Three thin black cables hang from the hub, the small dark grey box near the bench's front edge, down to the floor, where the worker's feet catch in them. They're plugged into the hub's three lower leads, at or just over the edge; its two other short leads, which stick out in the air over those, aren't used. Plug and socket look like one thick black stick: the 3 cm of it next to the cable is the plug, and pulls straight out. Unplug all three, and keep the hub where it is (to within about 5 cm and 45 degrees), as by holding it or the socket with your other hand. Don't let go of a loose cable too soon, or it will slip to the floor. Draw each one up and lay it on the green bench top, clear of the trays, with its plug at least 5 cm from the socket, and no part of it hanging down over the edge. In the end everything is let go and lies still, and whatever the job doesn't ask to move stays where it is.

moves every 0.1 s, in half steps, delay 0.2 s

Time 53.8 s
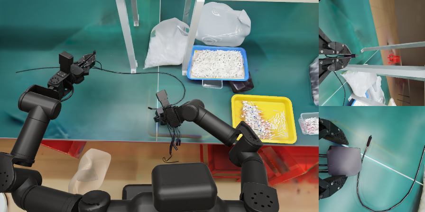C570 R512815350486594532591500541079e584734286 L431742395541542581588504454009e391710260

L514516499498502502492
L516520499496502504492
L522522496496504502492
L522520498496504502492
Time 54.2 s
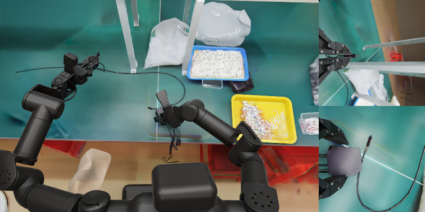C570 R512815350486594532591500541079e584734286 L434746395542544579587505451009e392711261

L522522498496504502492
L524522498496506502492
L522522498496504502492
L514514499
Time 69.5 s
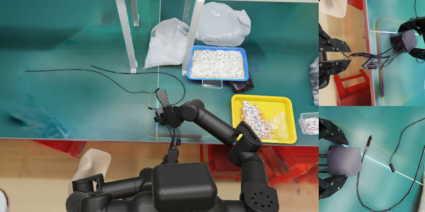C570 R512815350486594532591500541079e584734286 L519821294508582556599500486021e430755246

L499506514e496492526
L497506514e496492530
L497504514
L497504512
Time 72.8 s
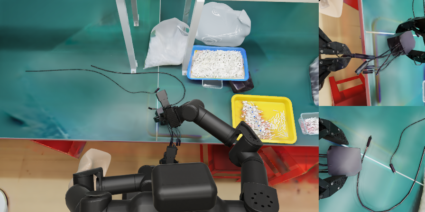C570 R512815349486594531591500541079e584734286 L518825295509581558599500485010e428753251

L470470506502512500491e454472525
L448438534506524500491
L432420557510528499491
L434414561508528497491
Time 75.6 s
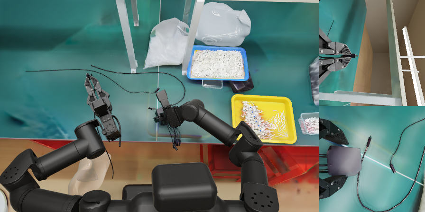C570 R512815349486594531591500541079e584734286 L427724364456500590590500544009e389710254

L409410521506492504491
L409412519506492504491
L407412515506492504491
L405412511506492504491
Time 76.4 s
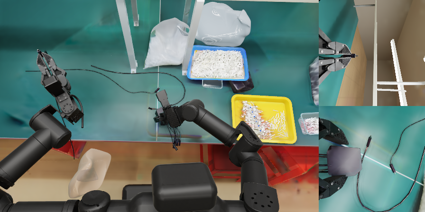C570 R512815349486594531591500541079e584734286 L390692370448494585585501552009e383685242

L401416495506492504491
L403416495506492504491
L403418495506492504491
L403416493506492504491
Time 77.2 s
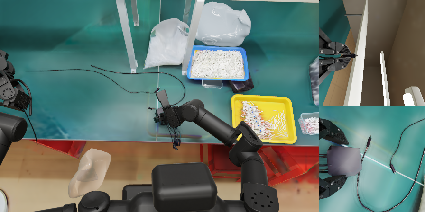C570 R512815349486594531591500541079e584734286 L353661369442487580581501559009e383673233

L403418493506492502491
L403420495506492502491
L403418495506492502492
L403422495506492500492
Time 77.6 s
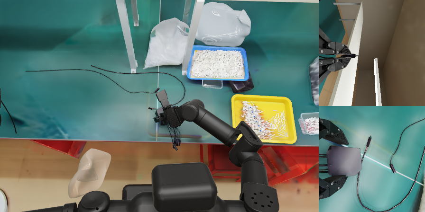C570 R512815349486594531591500541079e584734286 L334645368439483577578502562009e383676238

L401420491508494497492
L401420489510494495491
L421420490512496495492
L437430493510496497492
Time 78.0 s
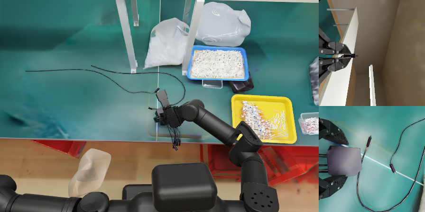C570 R512815349486594531591500541079e584734286 L314631368436481574575504566009e385685253

L466462494506498498492
L490486499
hold
hold
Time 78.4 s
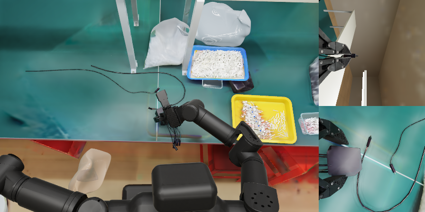C570 R512815349486594531591500541079e584734286 L306623367434479572574500567009e388683263

hold
hold
hold
hold
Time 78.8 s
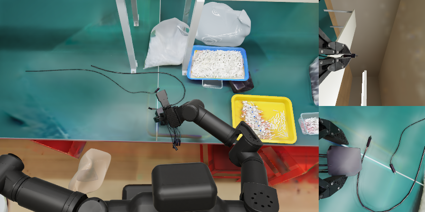C570 R512815349486594531591500541079e584734286 L306623367434479572574500567009e388683263

hold
hold
hold
hold
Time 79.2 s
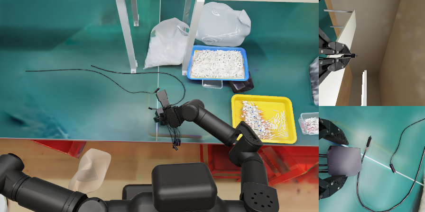C570 R512815349486594531591500541079e584734286 L306623367434479572574500567009e388683263

hold
hold
hold
hold
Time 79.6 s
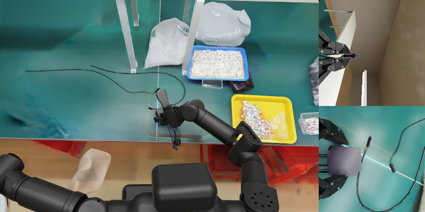C570 R512815349486594531591500541079e584734286 L306623367434479572574500567009e388683263

hold
hold
hold
hold
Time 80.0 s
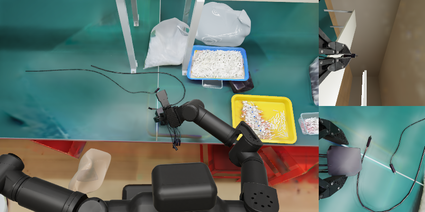C570 R512815349486594531591500541079e584734286 L306623367434479572574500567009e388683263

hold
hold
hold
hold
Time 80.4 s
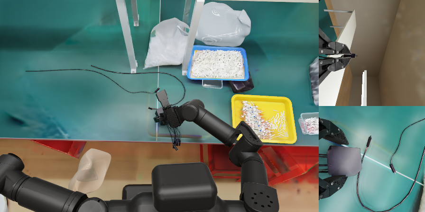C570 R512815349486594531591500541079e584734286 L306623367434479572574500567009e388683263

hold
hold
hold
hold
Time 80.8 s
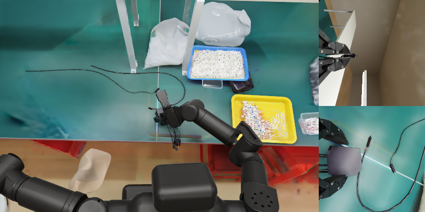C570 R512815349486594531591500541079e584734286 L306623367434479572574500567009e388683263

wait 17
L506506504498502500492e500502498
L519520517494506500492e498506496
L537542533488514501492e495514492
L555564546484520501492e495520486
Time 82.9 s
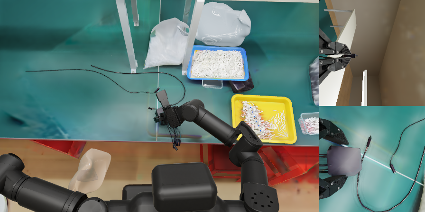C570 R512815349486594531591500541079e584734286 L309626370437481575577502564009e388685262

L576584553478526502492e493524480
L595604559472532504492e492526476
L612620558470536502492e492526473
L628640553466538500492e492524469
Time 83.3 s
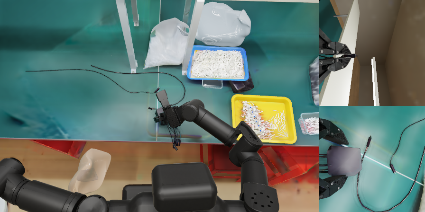C570 R512815349486594531591500541079e584734286 L323640380452491587586510549009e387688259

L643654542462542501492e492520467
L652662525458544501492e492516467
L659668507456544501492e492510467
L664670490456544499492e492504469
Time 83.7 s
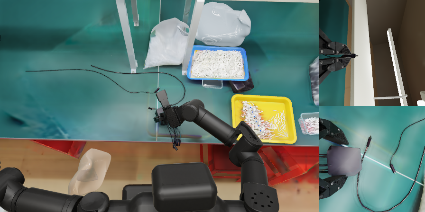C570 R512815349486594531591500541079e584734286 L352670389480515597597518517009e385692253

L662670472456542497492e494500470
L653660455458540497492e494498474
L638644442460538497492e497504482
L618628437464532497492e500522494
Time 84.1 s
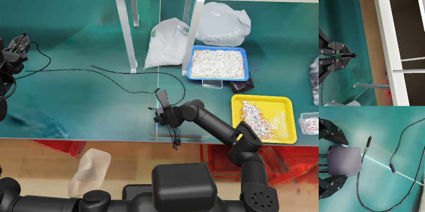C570 R512815349486594531591500541079e584734286 L386702384511543590597514481009e383690248

L600604441470526496492e502534500
L573576451478520498492e502538502
L544544467488512499492e502540502
L517518485e502538502
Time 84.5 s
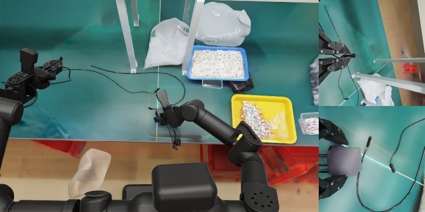C570 R512815349486594531591500541079e584734286 L406723373528561574592505461009e383686245

L504504494e502540502
Le502542502
Le502542502
Le502542502
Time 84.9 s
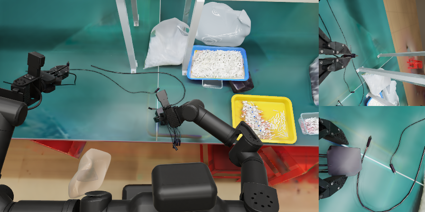C570 R512815349486594531591500541079e584734286 L409725371530563572591504458009e383687245

Le502542502
Le502544502
Le502544502
Le502544504
L498508502500500498492e500504502
L496530504498498496492e500518506
L495562510495496492492e503540512
L503596514491496489492e507558520
L517620517489498487492e514570529
L542642521489502487492e521580537
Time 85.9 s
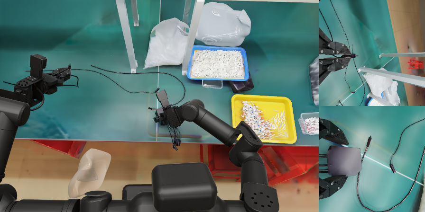C570 R512815349486594531591500541079e584734286 L408737373531564570592499460009e384694247

L572660521487506487492e532586548
L606670518483512489492e542586559
L638668516483518493492e555582570
L663656512486524497492e564572576
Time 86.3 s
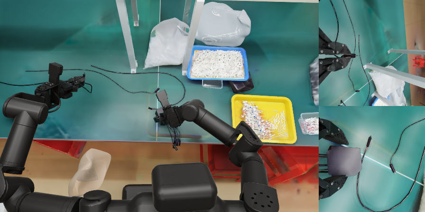C570 R512815349486594531591500541079e584734286 L421768376539568562590488457009e390709256

L679642505488532503492e574562581
L686624498491536509492e580550582
L684604493495538512492e584536580
L670584490499540516492e584522574
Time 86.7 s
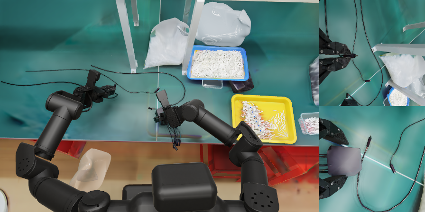C570 R512815349486594531591500541079e584734286 L455798377549574547579486441009e404722271

L649568485501540518492e579512566
L621552485503536518492e570504555
L595542483503530516492e559500544
L567530487503522514492e544498533
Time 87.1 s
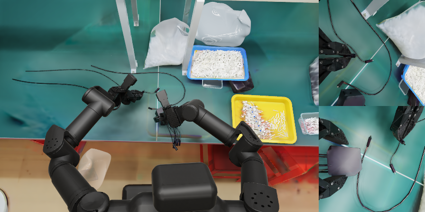C570 R512815349486594531591500541079e584734286 L485811376550579535562495422009e418726284

L539518491501514510492e530498520
L516508497500506504492e513500509
L502506498
L500506496
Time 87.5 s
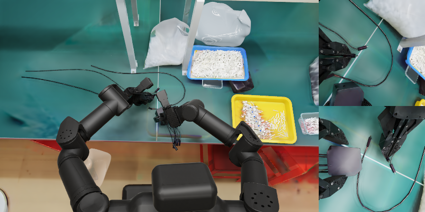C570 R512815349486594531591500541079e584734286 L495815375549582531554501416009e425726289

L500506496
L500506494
L500506494
L500504496
L500504496
L500504496
L500504496
L500502496498500500528
L500500498498500500528
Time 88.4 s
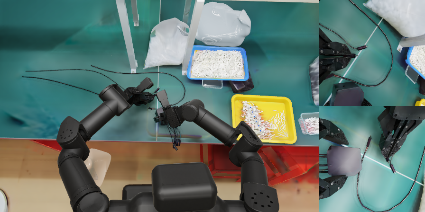C570 R512815349486594531591500541079e584734286 L495815375549581531553500415009e425725289

L496476496500500500522
L494450496502500500509
L478424498504492500500
L465410492506484498500
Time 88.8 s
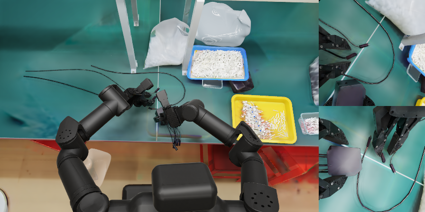C570 R512815349486594531591500541079e584734286 L494812372548582530553499415035e422724288

L441412490508474497500
L429424485508468497500
L422430480506464498500
L422430480506464498500
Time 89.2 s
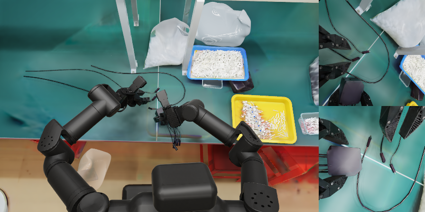C570 R512815349486594531591500541079e584734286 L482797369543581540568501426036e410720281

L421428484508464497500
L420430482508464497500
L420430482506464498500
L418430482506464498500
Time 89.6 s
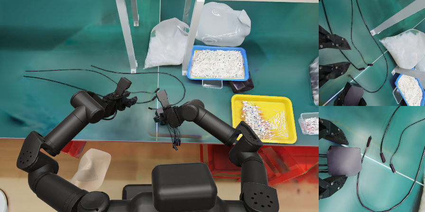C570 R512815349486594531591500541079e584734286 L466784364531579553585502447036e398715269

L419430484508464499500
L418432482508462499500
L420432480508462499500
L418432480506464500500
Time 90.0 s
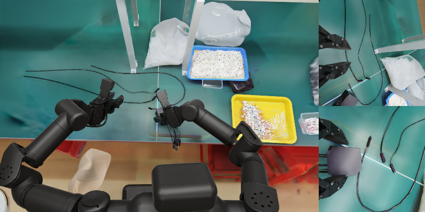C570 R512815349486594531591500541079e584734286 L450771360517577562596502472036e389707258

L418432480506464500500
L418430482508464499500
L422432480508464499500
L422434480506466500500
